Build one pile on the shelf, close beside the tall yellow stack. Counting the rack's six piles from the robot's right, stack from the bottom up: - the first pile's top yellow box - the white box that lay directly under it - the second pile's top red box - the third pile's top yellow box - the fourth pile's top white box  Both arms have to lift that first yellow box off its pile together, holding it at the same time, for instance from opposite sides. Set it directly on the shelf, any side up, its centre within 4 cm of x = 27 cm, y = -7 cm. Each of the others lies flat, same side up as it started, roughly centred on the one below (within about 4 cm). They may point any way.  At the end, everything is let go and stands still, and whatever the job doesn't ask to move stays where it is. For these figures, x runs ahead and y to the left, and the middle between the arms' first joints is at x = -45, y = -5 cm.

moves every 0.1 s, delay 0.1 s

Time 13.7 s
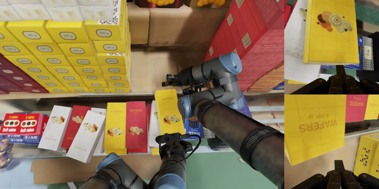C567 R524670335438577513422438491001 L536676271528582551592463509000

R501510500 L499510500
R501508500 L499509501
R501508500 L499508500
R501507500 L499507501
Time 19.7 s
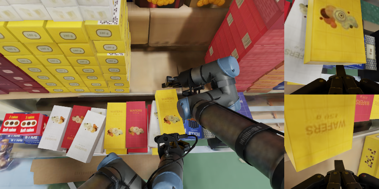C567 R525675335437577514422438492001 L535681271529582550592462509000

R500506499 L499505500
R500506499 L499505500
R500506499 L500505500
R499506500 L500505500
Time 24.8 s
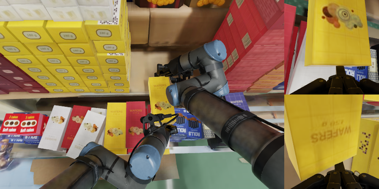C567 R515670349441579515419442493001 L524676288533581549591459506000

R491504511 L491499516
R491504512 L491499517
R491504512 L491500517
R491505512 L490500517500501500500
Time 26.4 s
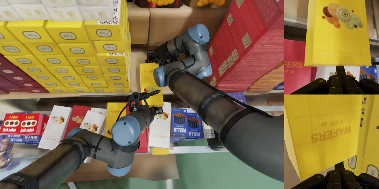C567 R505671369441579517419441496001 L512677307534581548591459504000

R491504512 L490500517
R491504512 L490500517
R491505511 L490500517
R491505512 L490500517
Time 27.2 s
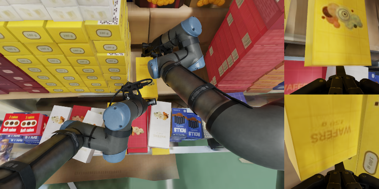C567 R500671379442579518419441497001 L506677317535581547591459502000

R491512511 L491506516
R494509507 L493503511
R496509503 L496503507
R498509499 L499503503
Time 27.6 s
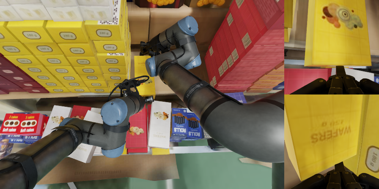C567 R498673383442579518419441497001 L503679321535581547591459502000

R498510499 L499506502
R498510499 L499506501
R499509500 L499505500
R499507501 L499504500
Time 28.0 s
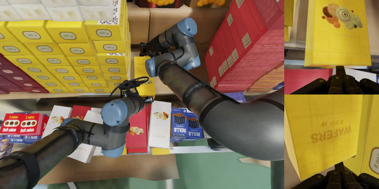C567 R497675383442579518419441498001 L503681321535581547591459502000

R499505501 L499503499
R499504501 L499503498
R501497501 L500502499
R504492500
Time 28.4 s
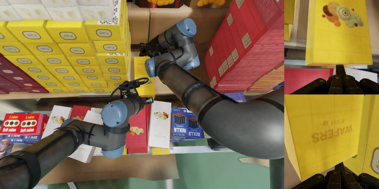C567 R497676383442579518419441498001 L503682320535581547591459502000

R506487500
R504487500
R503487500 L500500502
R503485500 L500500503501500500500
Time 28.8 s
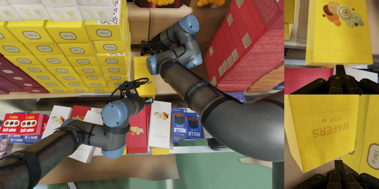C567 R499673383442579518419441498001 L503682320535581547591459502000

R502488500 L500500503
R501494500 L499501507503499500500
L499501512504498500500
L499501517505497500500
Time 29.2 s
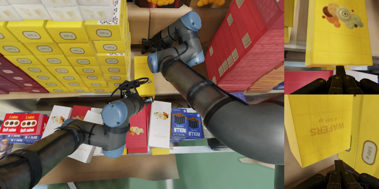C567 R500669383442579518419441498001 L503682322535580550591459502000

L500501517505498500500
L500501517505498500500
L500502516506498500500
R503497496 L503498507504498500500
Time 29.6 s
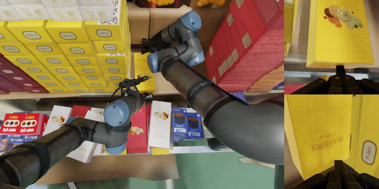C567 R500669383442579517419441498001 L503682328533576556591459502000

R506493493 L506495497
R514486484 L513486484
R519480478 L519480477
R524476471 L524474471
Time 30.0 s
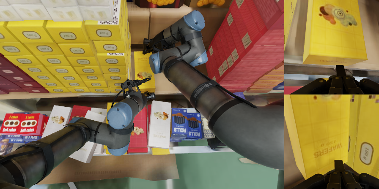C567 R503666380442579517419441498001 L506679327533575558591459502000

R525474470 L525473470
R517483481 L516482481
R508492492 L507492492
hold
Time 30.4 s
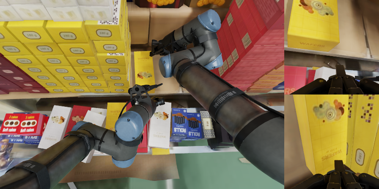C567 R510658371442579518419441498001 L513672318533575558591459502000

R500502500
R499503500
R499502500
R500502499
hold
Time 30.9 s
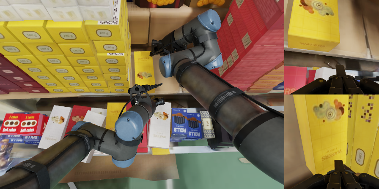C567 R510658371442579518419441498001 L513672318533575558591459502000

hold
hold
hold
L504505483498502500500
L512518442494507501500
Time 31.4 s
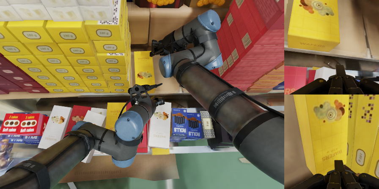C567 R510658371442579517419441498001 L513672318533575558591459502000

L519531389490513501500
L517536357488516501500
L509523401492511500500
L502518414493510500500
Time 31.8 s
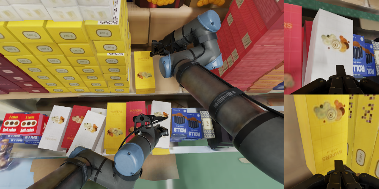C567 R510659371442579517419441498001 L518682281539581543591460493000

L500511440496507500500
L499510448496506500500
L500501487
hold
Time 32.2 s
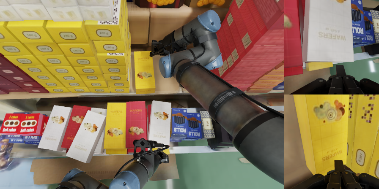C567 R510659371442579517419441498001 L518686261542583535591459488000

hold
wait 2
R500501496
R500503484
R502507466
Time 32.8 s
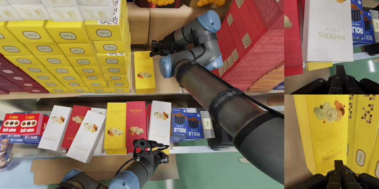C567 R510659370442579517419441498001 L518686260542583535590459488000

R504510448
R507513435
R510513428
R512513427500500501500
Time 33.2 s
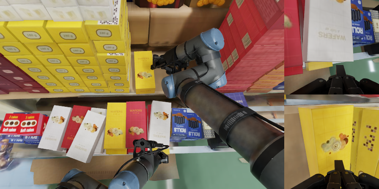C567 R511663351442579517419441498001 L518686260542583535590459488000

R513512431
R511510443
R508506462
R504503484
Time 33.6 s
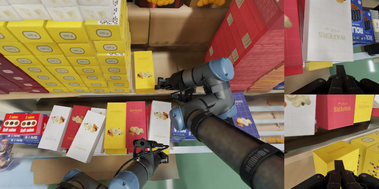C567 R515667328441579517420440498001 L518686260542583535590459488000

R501501496
hold
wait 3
R503510499500503500500
R510531496500509500500
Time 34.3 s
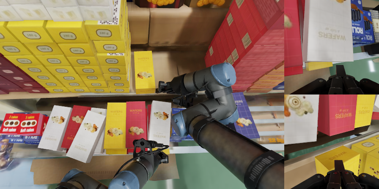C567 R516667325441579518420440498001 L518686260542583535590459488000

R517549491500514500500
R517545490499513500500
R509524494499507500500
R503507498
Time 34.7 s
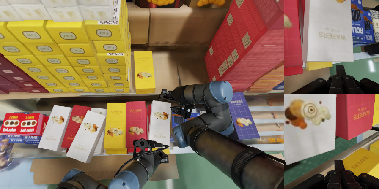C567 R521680323444579526421440509001 L518686260542583535590459488000

hold
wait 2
R501505503500500501500 L500504501500500501500
R502509506501500502500 L501509501500500502500
R502511508501501503500 L501512501501500503500
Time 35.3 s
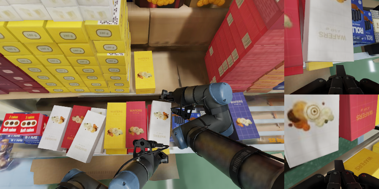C567 R521682323444578526421440510001 L518687261542584535591460488000

R502511507 L501512501
R502508505500501502500 L500508501501500502500
R501508503 L501508502
R500508501 L501508501
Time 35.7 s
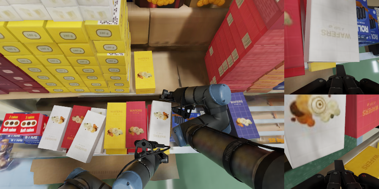C567 R522685325442577527423437510001 L518691261539584536592462488000

R500509501 L501510501
R500506501 L500506501
R500505501 L500506501
R500505501 L500506501
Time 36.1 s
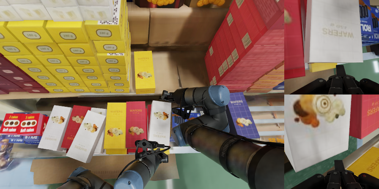C567 R522688325441576527423437510001 L518693261539585536592463488000

R500507501 L501508501
R500506501 L501507501
R500505500 L501505501
R500504500 L500504501
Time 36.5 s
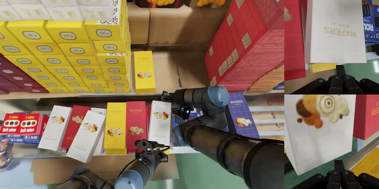C567 R522690325441576527423437510001 L518695261539585536592463488000

R500504500 L500504501
R500505500 L500505501
R500505500 L501505501
R500504501 L501504501
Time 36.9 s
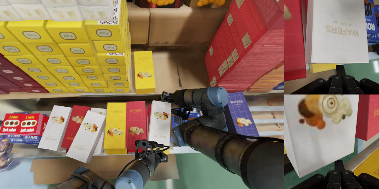C567 R522692325441576527423437510001 L518697261539585536592463488000

R500503501 L501503501
R499503501 L500503500
R499503500 L500503500
R500502500 L500503500
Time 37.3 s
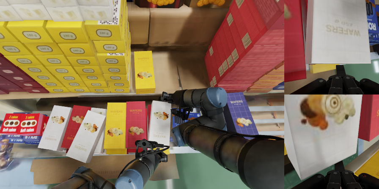C567 R522693325441576527423437510001 L518698262539585536592463488000

L500502501
L501501502
R500501499 L501500503
R500500499 L501500503
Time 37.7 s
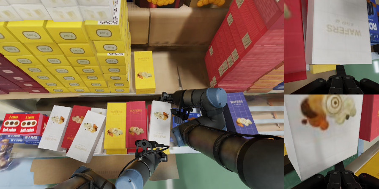C567 R522693325441576527423437510001 L518698262539585536592463488000

R499500499 L500500502
R499499499 L500499502
R499499498 L501499502
R500498498 L501498503
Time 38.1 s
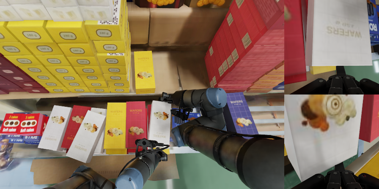C567 R522693325441576527423437510001 L518698262539585536592463488000

R499498498 L501498503
R499499498 L501498503
L501498503
L501498503
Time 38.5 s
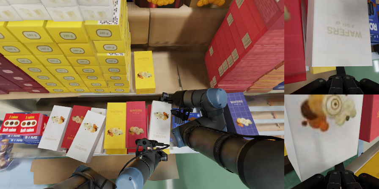C567 R522693325442576528423437510001 L518698262539585536592463488000

L501498503
L501498503
L501498503
L501498503
R500491498 L501489503
R500482497 L502480503500500499500
R501465497499499498500 L503461502500500498500
R502456496 L504451501500500497500
R493448500499498497500 L498444504501498497500
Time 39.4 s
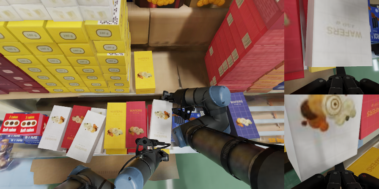C567 R523685324442577527422438510001 L519691262540585535592462488000

R485450503500497498500 L493446507501497497500
R468456510500494499500 L482453514501494498500
R460462514500493500500 L477460518501493499500
R452467516500492500500 L472466521501492500500
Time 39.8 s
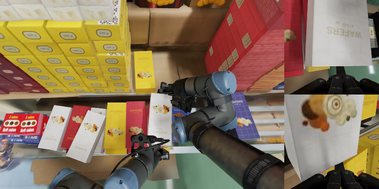C567 R516668327443578524420440507001 L515673264541584537591459492000

R453468515500492500500 L472466521501492500500
R461473512500493500500 L477472517501493500500
R469479510499494500500 L482477515501494500500
R484491504499497500500 L491487508500497500500
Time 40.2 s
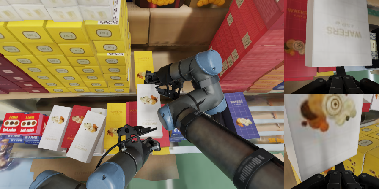C567 R501657332441578519420440500001 L506662270537584540591459500000

R492496501 L495493505
R499501498 L500498502
L500498503
L500498503
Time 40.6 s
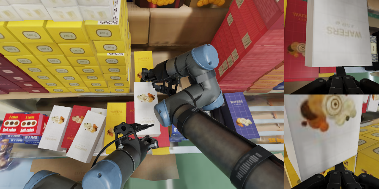C567 R498655333441578518420440498001 L504660271536584541591459502000

L500498502
L500498502
L500498502
R499501504 L500499509
R499501510 L499499515
R499501515 L499498520
R499501509 L499498514
R499501509 L500498514
R499501510 L500499515502499500500
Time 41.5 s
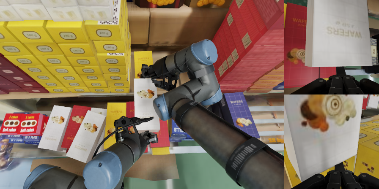C567 R498655338441578518420440498001 L504660276536584540591460502000

R498501515 L499498520
R498502515 L499498520
R499502516 L499498520
R499502515 L500498519
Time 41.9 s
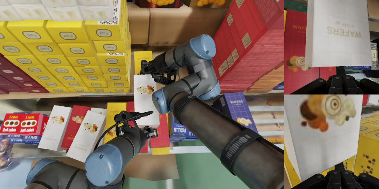C567 R498655343441578518420440498001 L504661281536583542591460502000

R499502511 L499498515
R499501511 L499498515
R499501512 L499499516
R499501515 L499499520
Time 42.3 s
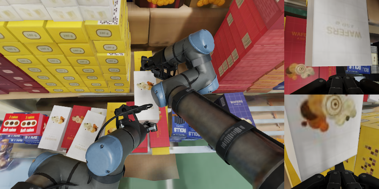C567 R498655348441578518420440498001 L504660286536583542591459502000

R498502515 L499499520
R499502515 L499499520
R498502515 L499499519
R499502515 L499498519
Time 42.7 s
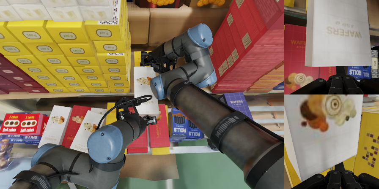C567 R498655354441578518420440498001 L504661292536583542591460502000

R499502509 L499498514
R499501509 L499498514502500500500
R499501510 L499499515
R498501515 L499498520
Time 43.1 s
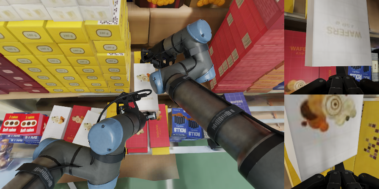C567 R498656359441578518420440498001 L504661297536583542591460502000

R499502516 L499499520
R498502515 L499499520
R499502515 L499499520
R498502515 L499499519
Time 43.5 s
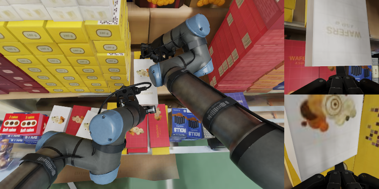C567 R498656365441578518420440498001 L504661303536583543591460502000

R499502509 L499498514
R499502509 L499498514
R499501511 L499498515
R498502515 L499499520
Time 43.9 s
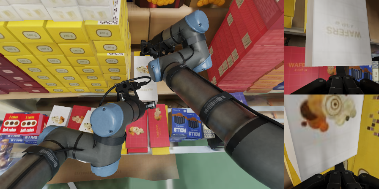C567 R498656369441578518420440498001 L504661307536583543591460502000

R498502515 L499499519501499500500
R499502515 L499499519
R499502515 L498498520
R499502513 L499499518
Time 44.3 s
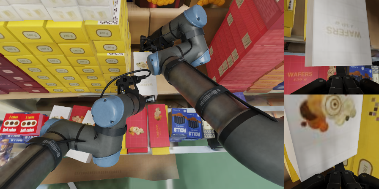C567 R497656375441578518420440498001 L504661313536583543591460502000

R498504512 L499502517
R498507512 L499504517
R499509514 L498505518502500500500
R499507510 L499503514
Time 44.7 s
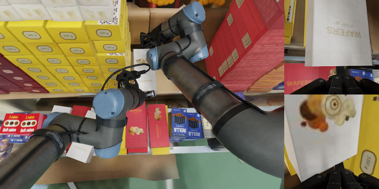C567 R497657381441578518420440498001 L503662319536583543591460502000

R499506504 L499503508
R499506500 L500504503
R499507499 L500505502
R499508499 L500506501
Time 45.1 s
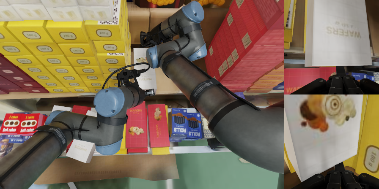C567 R497659383441578518420440498001 L503664321536582544591460502000

R499507500 L499505500
R499505501 L499503500
R499504501 L500502499
R500502502 L500502499
